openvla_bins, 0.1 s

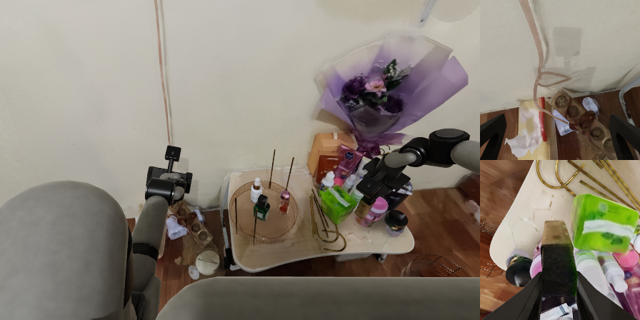R 396 96 705, -1 70 71, -59 -58 56, 28. L -234 59 816, -16 -7 99, 97 18 17, 89. Base. Camera 777, 0 -70 -72

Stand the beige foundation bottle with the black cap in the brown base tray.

128 129 128 127 128 128 46 128 128 128 128 128 128 253 128 128 128
